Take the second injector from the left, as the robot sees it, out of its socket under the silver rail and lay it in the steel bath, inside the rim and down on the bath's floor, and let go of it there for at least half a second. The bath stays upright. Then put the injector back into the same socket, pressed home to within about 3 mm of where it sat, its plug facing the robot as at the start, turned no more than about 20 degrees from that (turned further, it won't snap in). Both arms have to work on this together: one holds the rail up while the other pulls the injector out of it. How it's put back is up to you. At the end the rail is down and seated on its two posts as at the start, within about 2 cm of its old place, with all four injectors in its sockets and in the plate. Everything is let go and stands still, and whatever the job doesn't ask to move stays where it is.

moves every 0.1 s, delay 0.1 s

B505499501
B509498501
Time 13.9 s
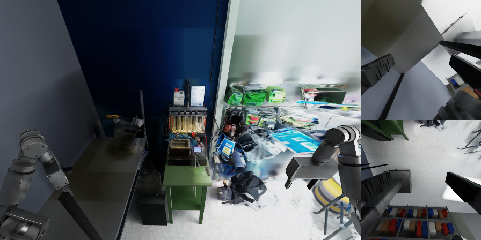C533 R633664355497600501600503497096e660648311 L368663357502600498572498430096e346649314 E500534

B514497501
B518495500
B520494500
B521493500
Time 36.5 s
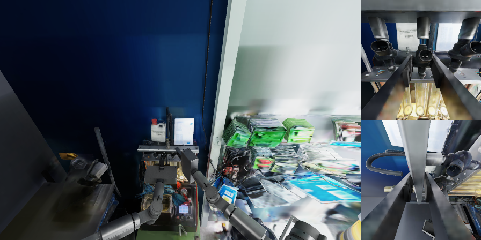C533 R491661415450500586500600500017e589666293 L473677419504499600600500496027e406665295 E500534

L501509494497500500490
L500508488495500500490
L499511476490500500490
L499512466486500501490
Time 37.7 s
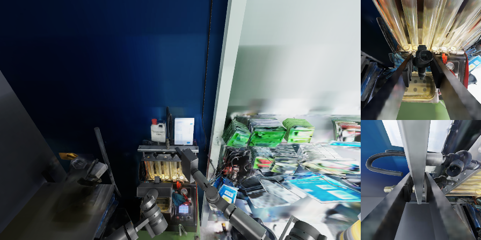C533 R491661415450500586500600500017e589666293 L466706391502569572600500497026e411668277 E500534

L491531481475500500490
L491531481475500500490
L493531486478500500490e497492532
L494531490481500500490e492492534
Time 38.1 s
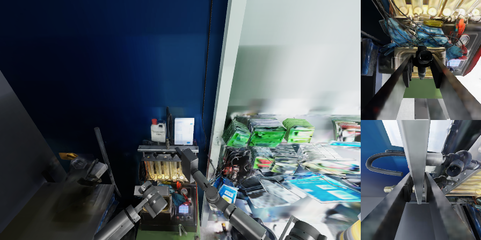C533 R491661415450500586500600500017e589666293 L462721382502591541600500497026e414665286 E500534

L494529496487500501490
L498527499490500501490
L500519500493500501490
L500511501496500501490
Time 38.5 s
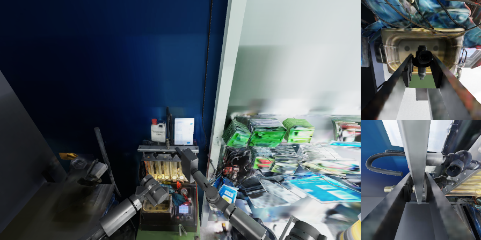C533 R491661415450500586500600500017e589666293 L461733380500597523600500497026e413662296 E500534

L500506500e493498511
L500503501e491499510
L498502502
hold
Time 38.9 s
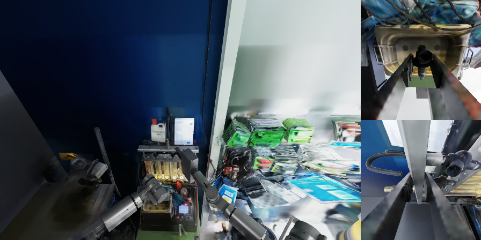C533 R491661415450500586500600500017e589666293 L461736380500598520600501496027e412661300 E500534

hold
hold
L500504502
L500508503499499500490
L499513506
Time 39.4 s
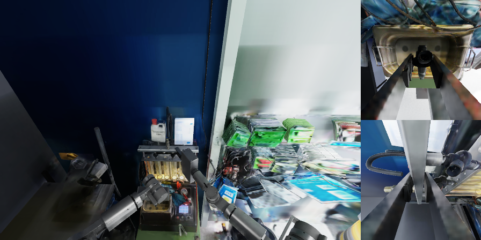C533 R491661415450500586500600500017e589666293 L461737380500598520600501497027e412660301 E500534

L499517509500499500490
L499515506
L500512503e497497508
L500509502e496498507
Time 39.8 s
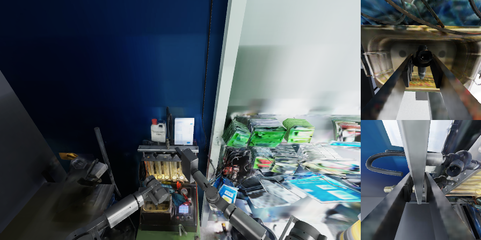C533 R491661415450500586500600500017e589666293 L461743383500598519600501498027e413659303 E500534

L498507502
L500505500
L500503500
L500501500500499500524
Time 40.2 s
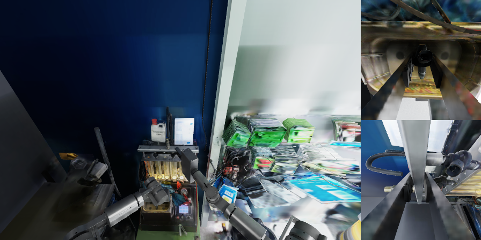C533 R491661415450500586500600500017e589666293 L460746383499598519600501498027e412658305 E500534

L500500500500499500524
L500500500500500500514
hold
hold
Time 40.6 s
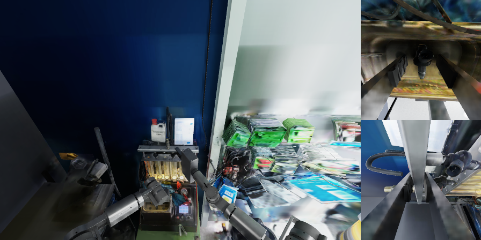C533 R491661415450500586500600500017e589666293 L460746383499598519600501499050e412658305 E500534

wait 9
L500500500500500500460
L500500500500500500460
L500500500500500500474
L500500500500500500474
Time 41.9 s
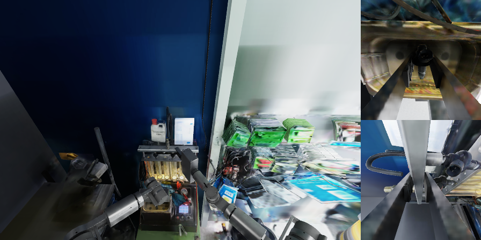C533 R491661415450500586500600500017e589666293 L460746383499598519600501498026e412658305 E500534

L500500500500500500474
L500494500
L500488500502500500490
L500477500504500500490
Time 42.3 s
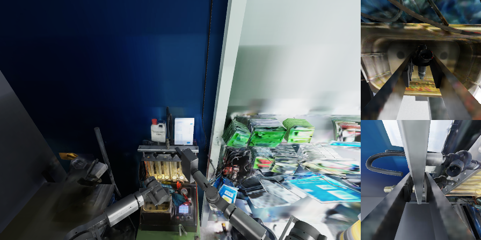C533 R491661415450500586500600500017e589666293 L460744383499598520600501498026e412659304 E500534

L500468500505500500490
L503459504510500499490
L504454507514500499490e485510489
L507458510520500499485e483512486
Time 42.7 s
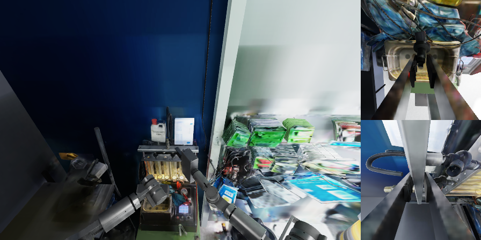C533 R491661415450500586500600500017e589666293 L461729385500595532600501498008e408662299 E500534

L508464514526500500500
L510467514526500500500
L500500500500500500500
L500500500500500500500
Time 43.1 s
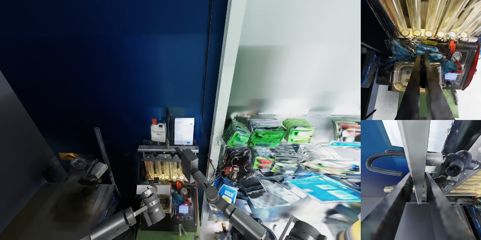C533 R491661415450500586500600500017e589666293 L464715390501582558600500498000e402667293 E500534

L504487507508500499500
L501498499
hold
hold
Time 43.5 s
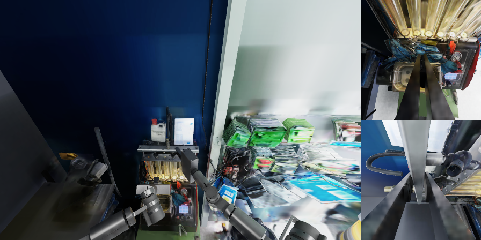C533 R491661415450500586500600500017e589666293 L464714391501580561600500498000e402667293 E500534

L500500500500500500540
L500500500500500500540
L500500500500500500540
L500500500500500500520
L500500500500500500505
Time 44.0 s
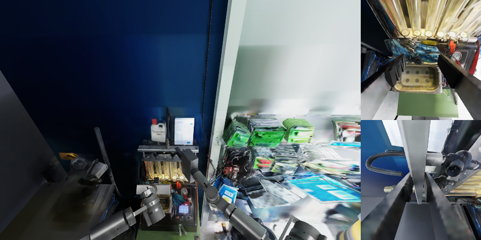C533 R491661415450500586500600500017e589666293 L464714391501580561600500498057e402667293 E500534

hold
hold
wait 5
L500501500499498498474
L499501500498497497474
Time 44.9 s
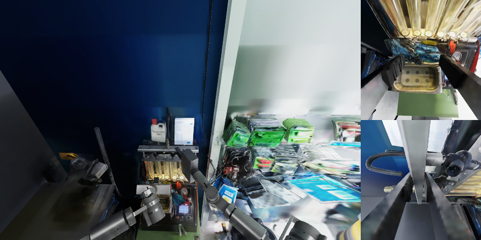C533 R491661415450500586500600500017e589666293 L464714391501580560600499499052e402667293 E500534

L498502500496495493491
L498503500495493490500
L496505500493491486500
L495506499490489483500
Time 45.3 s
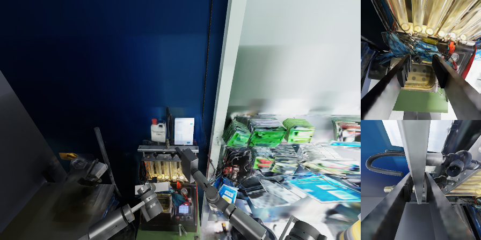C533 R491661415450500586500600500017e589666293 L464715391506583555599487508035e402667293 E500534

L494506499489487482500
L495506500489486480500
L494507500489486480500e489504500
L493507499489486480500e488504499
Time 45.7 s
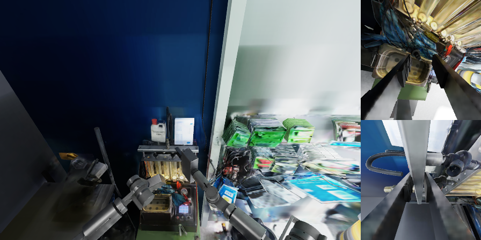C533 R491661415450500586500600500017e589666293 L462718390522588543588463530035e400668292 E500534

L493506500489486480500
L494507500488486480500
L494507500488486480500
L494506499489486480500
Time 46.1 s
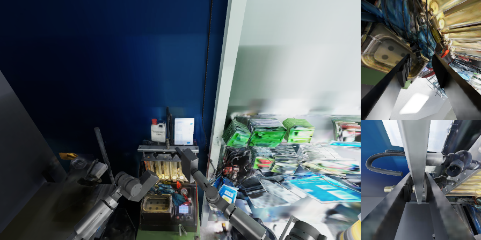C533 R491661415450500586500600500017e589666293 L460721390540585534565447555035e396670291 E500534

L493506499489486480500
L493507500488486480500
L494507500489487481500
L494506500490487482500
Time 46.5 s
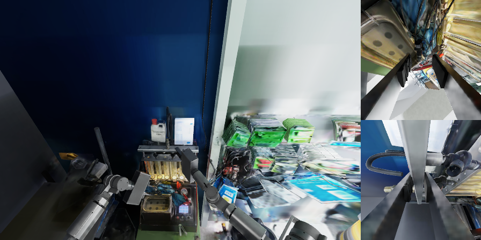C533 R491661415450500586500600500017e589666293 L457723390558576530535444575035e394672288 E500534

L495505500491489485500
L496504500493492488500
L497503500495495492500
L497502500497496495500
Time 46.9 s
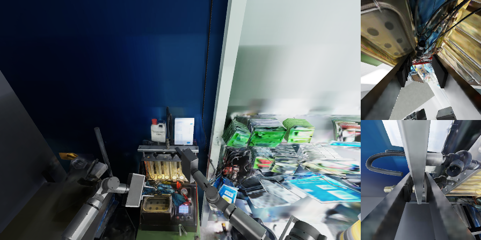C533 R491661415450500586500600500017e589666293 L456725390569566530512448585035e392673286 E500534

L498501500498497496500
L499501499498498497500
hold
hold
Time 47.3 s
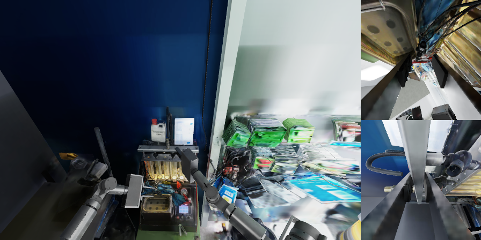C533 R491661415450500586500600500017e589666293 L455726389571563531506451587035e392673285 E500534

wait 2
L503501500502501501500
L505502500504501503500
L509504498509502506500
L512506497513503508500
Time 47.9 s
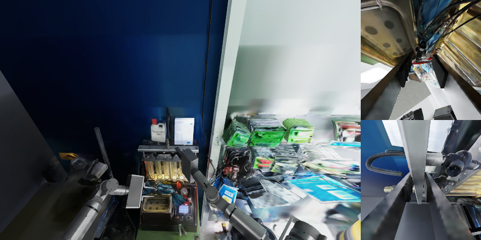C533 R491661415450500586500600500017e589666293 L456726390569564534509446584035e393673283 E500534

L514508496514504509500
L515508497515504509500
L513507498511503507500
L510506499507502505500
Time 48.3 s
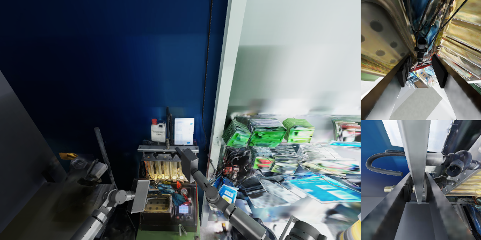C533 R491661415450500586500600500017e589666293 L462729389563564544520432570035e396674276 E500534

L509506503503501502500
L510508504
L508507506
L507507505e496499509
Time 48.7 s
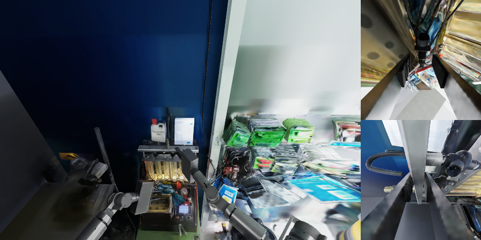C533 R491661415450500586500600500017e589666293 L466732390561564546523430567035e398673277 E500534

L505505504e494500507
L502503502
hold
hold
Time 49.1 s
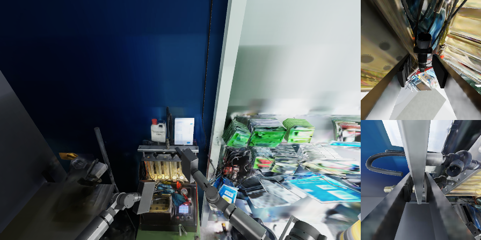C533 R491661415450500586500600500017e589666293 L467734391561564546523430567035e397673279 E500534

hold
hold
L500500501500500500465
L500500501500500500465
L500500500500500500488
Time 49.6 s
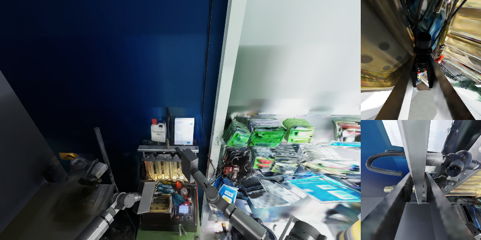C533 R491661415450500586500600500017e589666293 L467734392561564546523430567013e397673279 E500534

L500500500500500500488
L500500500500500500488
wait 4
L499495499501500501490
L497490497502500502490
L495482494503500503490
L494475493503499504490
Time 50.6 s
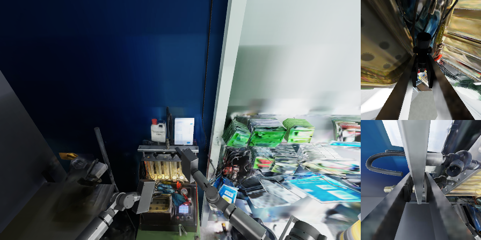C533 R491661415450500586500600500017e589666293 L466731391560564548525429566012e398673277 E500534

R500498499 L496476495506499507490
R500495498 L499478498509499510490e504500486
R500493497 L502477500512499514490e509499486
R500493497 L504476503515499518490
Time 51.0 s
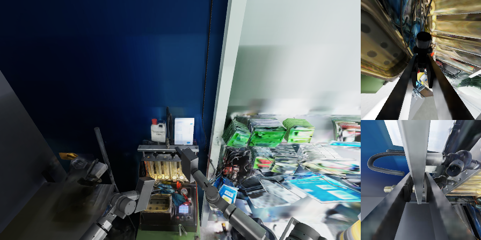C533 R491660414450500586500600500017e587666291 L464720390550566556533425558012e400673270 E500534

R500492498 L507474503516498520490
R500492497 L507473503517498521490
R500492497 L507473503517499521490e506498494
R500493497 L508473503517499521490e497500502
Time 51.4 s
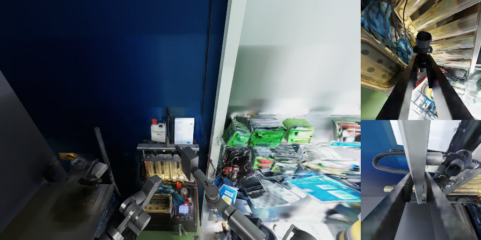C533 R491656413450500586500600500017e583666287 L466709392528561574555427540012e409671263 E500534

R500493497 L506473505518499521490
R500492497 L506473504517498521490
R500492497 L506472504517498521490
R500493497 L507471505518499521490e491501524
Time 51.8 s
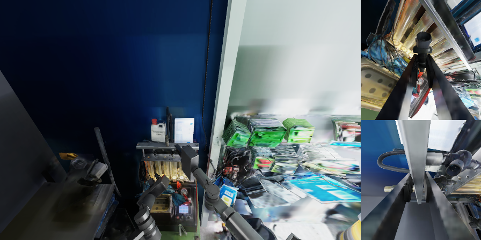C533 R491653412450500586500600500017e578665282 L468697394508545589576440523012e410670265 E500534

R500493497 L506472505518498521490e488501531
R500492497 L506470506518498522490
R500492497 L506471506518499521490
R500492497 L506473507517499520490
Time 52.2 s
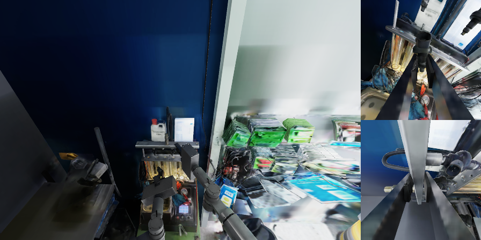C533 R491649411450500586500600500017e571662276 L471684396495519598592462512012e409669275 E500534

R500494498 L505478509515498518490
R500495498 L504482510513499515490e501492528
R500496498 L503482518511499513490e500491532
R500498499 L502480526510499512490
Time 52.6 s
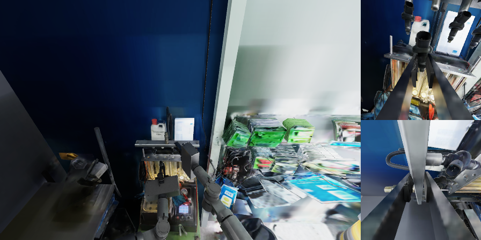C533 R491647410450500586500600500017e566659272 L472676400491496600598484508012e410666285 E500534

Re503502502 L502482527508499510490
Re505503503 L501486526507499508490
L501491519505500506490
L501494512503500504490
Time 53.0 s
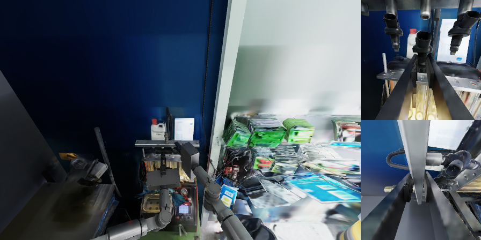C533 R491646410450500586500600500017e566659272 L473669411491483598600497508012e413662296 E500534

L500496507502500502490
L500497505
L500499502
hold
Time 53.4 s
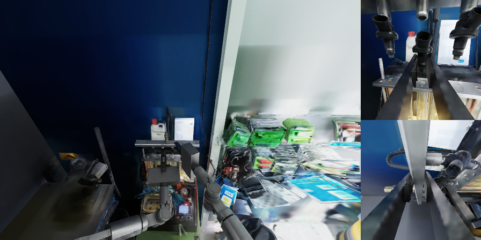C533 R491646410450500586500600500017e566659272 L473668414492481598600500508012e414660298 E500534

hold
hold
L499498501500499501490
L499496501
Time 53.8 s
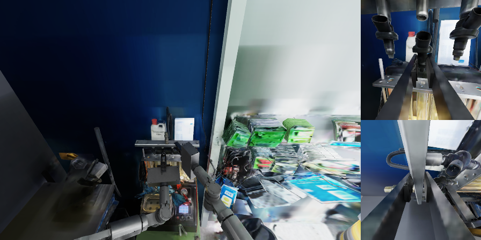C533 R491646410450500586500600500017e566659272 L473668414492481598600500509012e414660299 E500534

L499495501499500501490
L499496502498500500490
L499498501
L500498501
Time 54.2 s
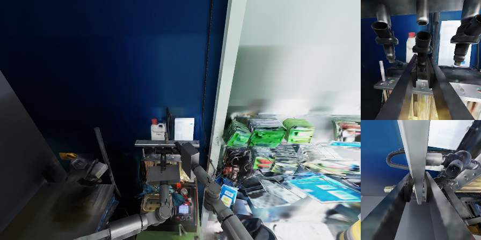C533 R491646410450500586500600500017e566659272 L473666414491482598600500509012e413660299 E500534

hold
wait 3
L499497500
L499495500
L500495500
